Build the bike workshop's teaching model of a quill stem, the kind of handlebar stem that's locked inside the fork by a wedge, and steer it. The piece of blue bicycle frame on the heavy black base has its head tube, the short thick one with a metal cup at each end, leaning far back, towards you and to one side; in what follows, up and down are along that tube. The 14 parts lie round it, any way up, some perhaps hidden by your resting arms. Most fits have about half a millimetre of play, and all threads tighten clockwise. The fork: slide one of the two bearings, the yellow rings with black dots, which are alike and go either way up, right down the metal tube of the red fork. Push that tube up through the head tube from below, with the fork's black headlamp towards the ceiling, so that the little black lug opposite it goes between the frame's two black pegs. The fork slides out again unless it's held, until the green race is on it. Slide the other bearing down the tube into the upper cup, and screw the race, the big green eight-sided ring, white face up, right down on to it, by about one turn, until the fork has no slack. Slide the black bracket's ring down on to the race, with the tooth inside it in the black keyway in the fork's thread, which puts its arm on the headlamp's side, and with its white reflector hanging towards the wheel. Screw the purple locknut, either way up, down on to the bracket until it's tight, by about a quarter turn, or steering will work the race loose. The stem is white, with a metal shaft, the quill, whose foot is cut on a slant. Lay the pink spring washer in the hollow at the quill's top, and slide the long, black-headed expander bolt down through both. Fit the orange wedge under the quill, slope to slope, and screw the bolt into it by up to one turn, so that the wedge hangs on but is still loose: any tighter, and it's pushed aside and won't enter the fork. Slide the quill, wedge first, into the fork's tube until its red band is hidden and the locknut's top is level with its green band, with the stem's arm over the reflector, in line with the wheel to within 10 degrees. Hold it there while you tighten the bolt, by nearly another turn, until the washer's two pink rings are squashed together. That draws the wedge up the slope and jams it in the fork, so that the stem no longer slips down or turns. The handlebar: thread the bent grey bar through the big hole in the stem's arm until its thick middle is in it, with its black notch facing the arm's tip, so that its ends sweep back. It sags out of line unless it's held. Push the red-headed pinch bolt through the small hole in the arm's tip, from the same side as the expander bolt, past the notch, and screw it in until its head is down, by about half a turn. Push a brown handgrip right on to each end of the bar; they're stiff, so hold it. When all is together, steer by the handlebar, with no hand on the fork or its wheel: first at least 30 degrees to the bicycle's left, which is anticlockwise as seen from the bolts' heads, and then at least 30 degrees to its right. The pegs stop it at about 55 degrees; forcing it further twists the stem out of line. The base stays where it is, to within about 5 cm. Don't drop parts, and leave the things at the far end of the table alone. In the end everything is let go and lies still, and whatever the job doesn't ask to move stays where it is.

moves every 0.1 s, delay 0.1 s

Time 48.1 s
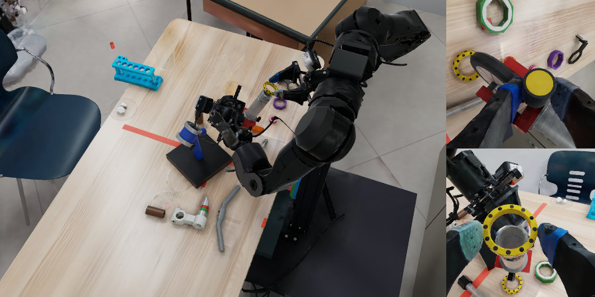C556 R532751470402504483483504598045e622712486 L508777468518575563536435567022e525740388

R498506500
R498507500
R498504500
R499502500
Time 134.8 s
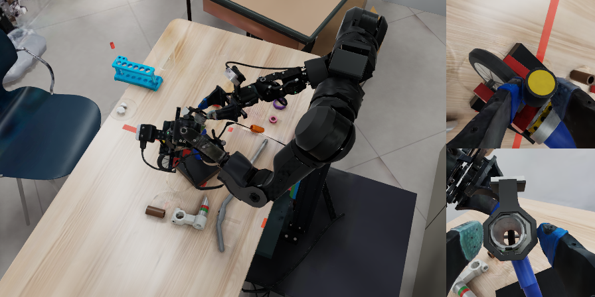C556 R484756451411495454455528585045e581740482 L460768435467583544512458590023e521738383

R497503496
R497505494
R500500500500500500490
L500501500
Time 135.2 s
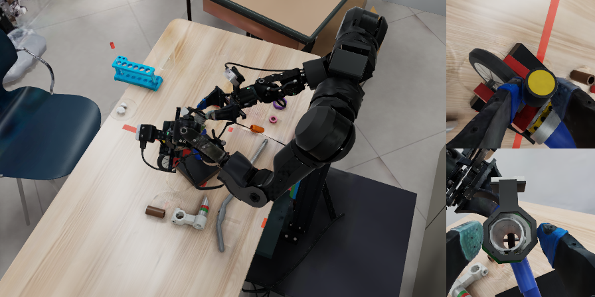C556 R484755451411493455455528585045e581740481 L460768435467584544512458590023e521738383

hold
hold
hold
hold
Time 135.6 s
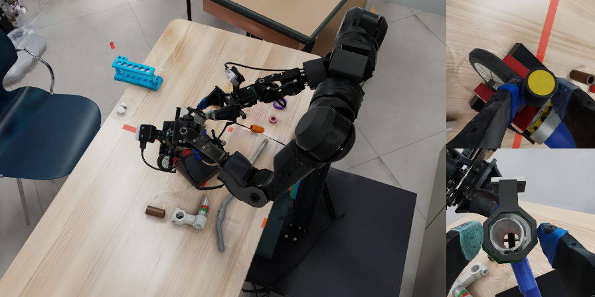C556 R484755451411493455455528585045e581740481 L460768435467583544512457590023e521738383

hold
R501501500
R501501499
hold
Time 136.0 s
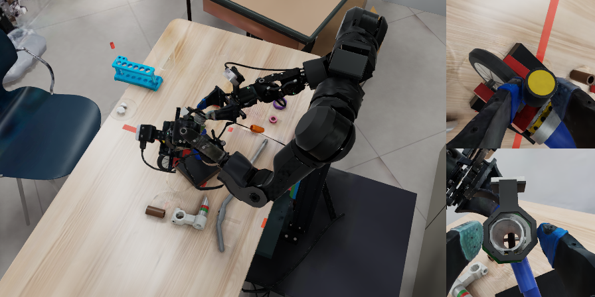C556 R484755451411494455455528585045e581740481 L460769435467583544513457590023e521738383

R501500498
R501501498
R501501497 L500500500
R500501497
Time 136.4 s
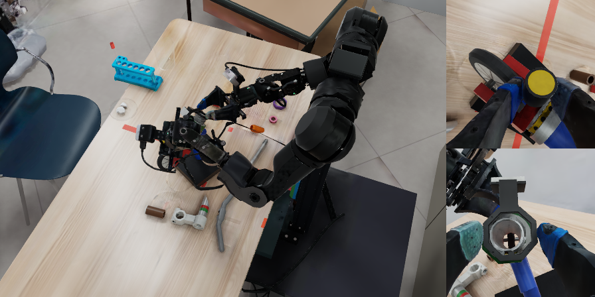C556 R484755451411494455455527585045e581740481 L460769435467583544512457590023e521738383

R500501497 L500499500
R499502497
R498502497
R500500500
R500500500500500500490
R501500500
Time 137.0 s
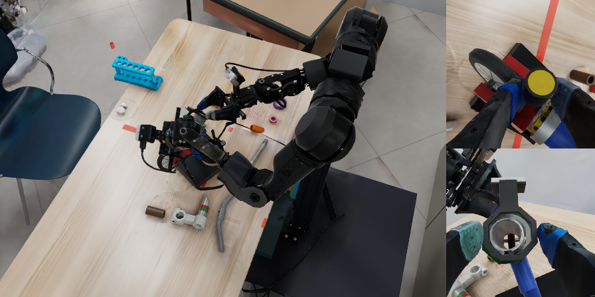C556 R484755451411493455455528585045e581740481 L460769435467583544512457590023e521738383

R502500500
R502500501
hold
hold
hold
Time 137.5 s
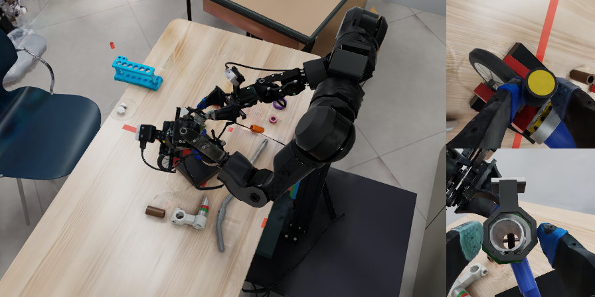C556 R484755451411493455455528585045e581740481 L460768435467583544512457590023e521738383

R501499500
R501500498
R500501498
R499501498 L500500500
R500501497
R500500497 L499500500
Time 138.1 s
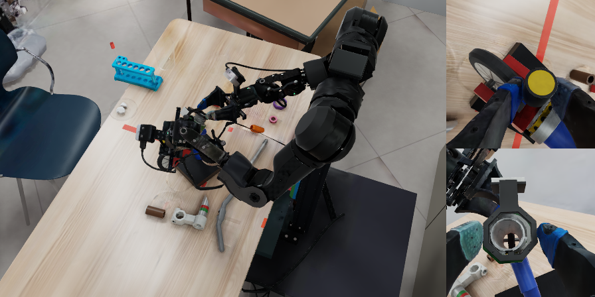C556 R484755451411493455455527585045e581740481 L460768435467583544512457590023e521738383

R500501497 L499500500
R500501497 L499501500
R500501497
R500501497
R500501497
R500501497 L500500500
R500500497
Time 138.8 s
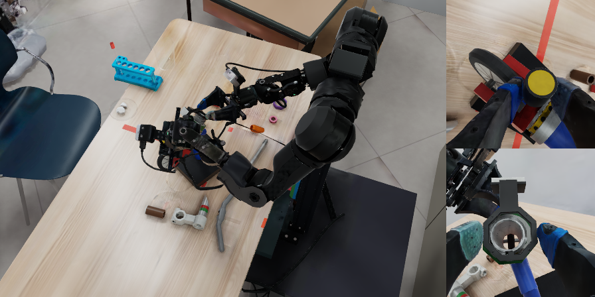C556 R484755451411493456455527585045e581740481 L460769435467584544512457590023e521738383

R501500498
R500500500
R500500500
hold
hold
L501500500
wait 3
R502498501
R503497502
R502498502
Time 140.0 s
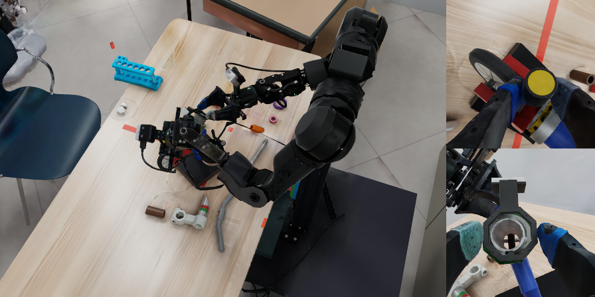C556 R484755451411493456456528585045e581740481 L460768435467583544513457590023e521738383

R501498503
R500498503
R500498503
R500498503
R500498502
R500498502
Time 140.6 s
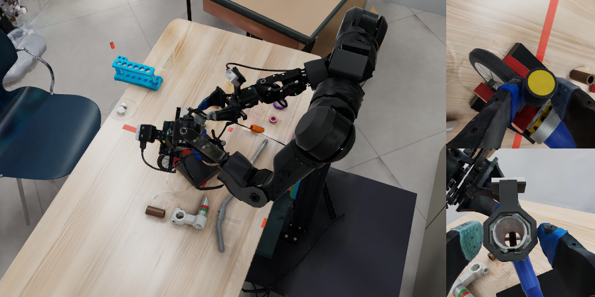C556 R485755451411494455455528585045e582740481 L460768435467583544513457590023e521738383

R500499502
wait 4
R500500500
R500500499
hold
R500500498
R499501498
R499501498
R499500497
R499501497
R498501497
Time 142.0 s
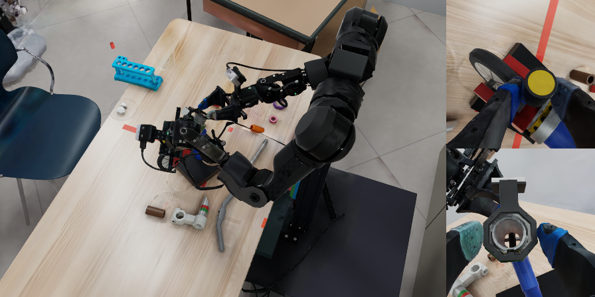C556 R485755451411493455455528585045e582740481 L460768435467583544513457590023e521738383

R498502497
R498502497
R498503496
R497504495
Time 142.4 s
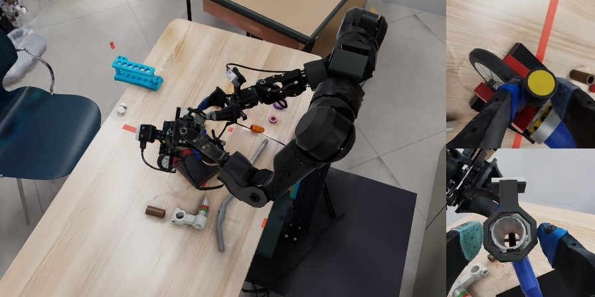C556 R484755451411492456455528585045e581741480 L460768435467583544513457590023e521738383

R496505495
R496505495
R496505496
R496505496
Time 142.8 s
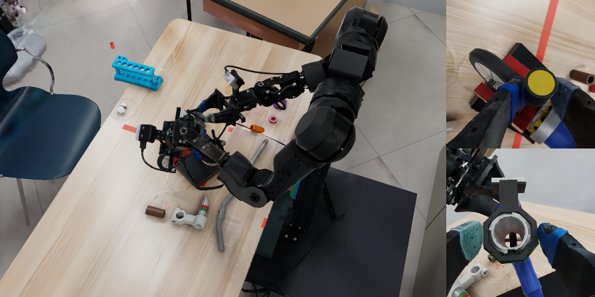C556 R483757449411493455455528585045e580741480 L460768435467583544513457590023e521738383

R496505496
R497504497 L499500500
R499502498
hold
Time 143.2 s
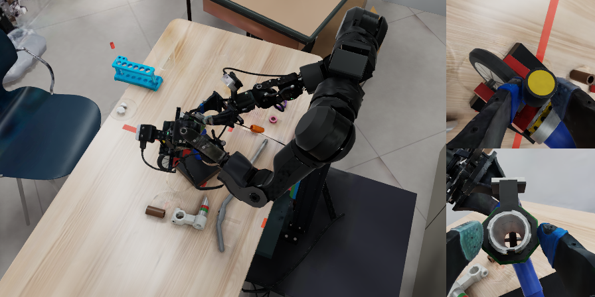C556 R482758449411493455455528585045e579741479 L460768435467583544513457590023e521738383

hold
hold
L500500500
hold
L500499500
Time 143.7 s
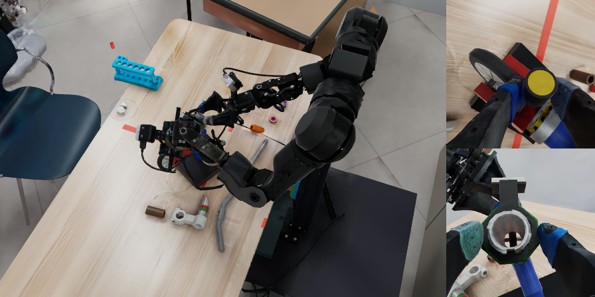C556 R482758449411493455455528585045e578741479 L460768435467583544513457590023e521738383

R499501499500500500520 L500499500
R499502499500500500520 L501499501
R500501500500500500516
R501500500
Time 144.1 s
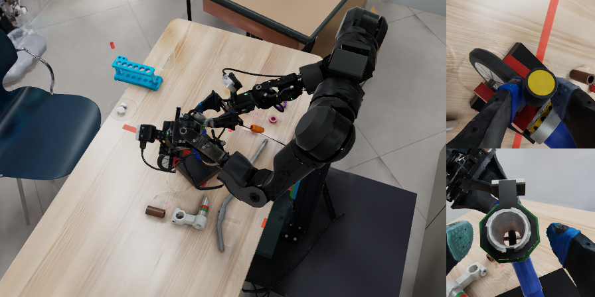C556 R482759448411494455455528585063e579741479 L460768435467584544512457590023e521738383

R514501507
R527502514501500499500
R534513523507499490500 L500500500
R534518527512497483500
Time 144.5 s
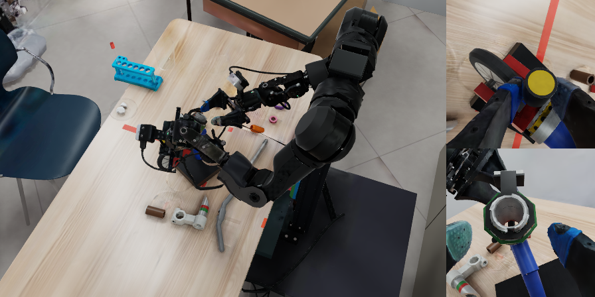C556 R490761453411501454456527586063e585738484 L460768435467584544512458590023e521738383

R535519530515496480500
R535520531516495479500
R536521530517495478500 L500501500
R535521530517495478500
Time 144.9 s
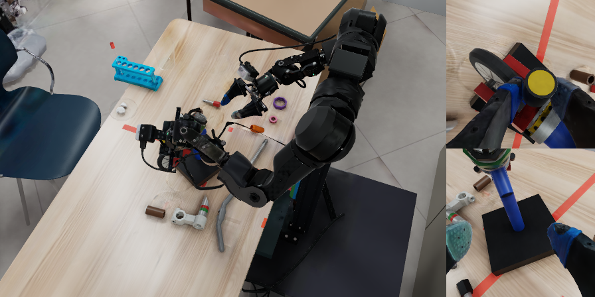C556 R503770464419534453458521588063e594730494 L460768435467584544512458590023e521738383

R535521530516495478500 L499501500
R535521531517496478500
R535521531517496478500
R536521530516495478500
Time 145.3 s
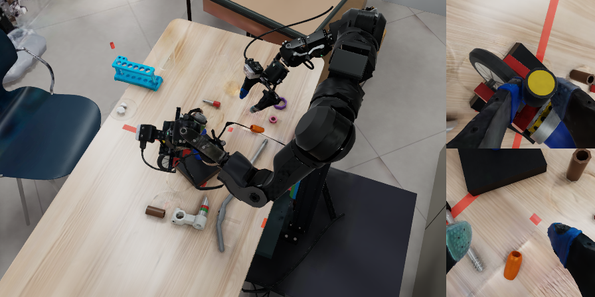C556 R520781479442573463458512590063e598719502 L460768435467583544513457590023e521738383

R535522530516495478500
R534521529516495478500 L500500500
R534521530516495477500
R536523533517495477500 L500499500
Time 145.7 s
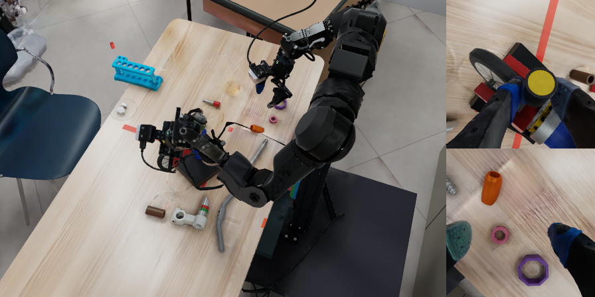C556 R533789490469592478455506589063e597716505 L460769435467583544513457590023e521738383

R535523532517496478500
R535523530516496477500 L501499501
R519513516509497487500 L501498501
R504503504502499497500 L501498501
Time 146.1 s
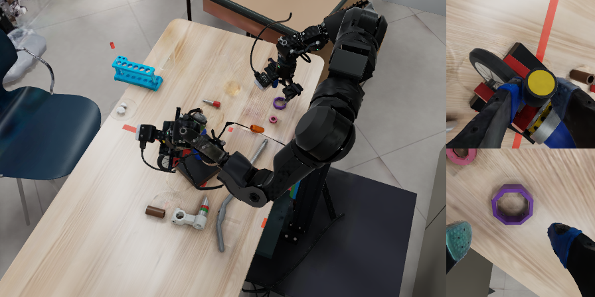C556 R548798503501600502450499587063e594718505 L460768435467583544513457590023e521738383

L501498501
L501498501
L501498501
hold
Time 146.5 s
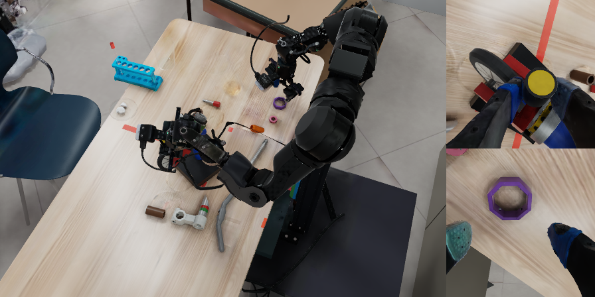C556 R548798503501600502450499586063e594718504 L460768435467584544512458590023e521738383

L501499501
hold
R500509499 L500500500
R500516499499501500500
R501517497 L500501500
